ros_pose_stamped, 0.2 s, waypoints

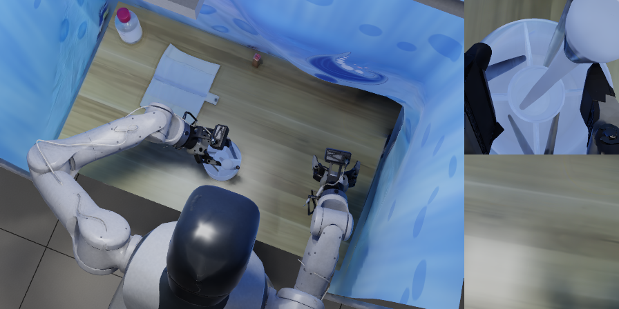R 456 -231 214, 81 15 -57, 18 -98 1, 121. L 359 89 153, 3 -79 -62, -99 -10 8, 49. Camera 48 -66 2041, 17 7 -98, 36 -93 0
right_pose: {position: {x: 0.4564, y: -0.2306, z: 0.2145}, orientation: {x: -0.881, y: -0.082, z: -0.464, w: 0.040}}
right_gripper: {position: 0.1206}
left_pose: {position: {x: 0.3588, y: 0.0887, z: 0.1532}, orientation: {x: 0.679, y: -0.590, z: 0.300, w: 0.319}}
left_gripper: {position: 0.0490}

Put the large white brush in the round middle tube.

left_pose: {position: {x: 0.3587, y: 0.0882, z: 0.1532}, orientation: {x: 0.678, y: -0.590, z: 0.301, w: 0.320}}
left_gripper: {position: 0.0491}
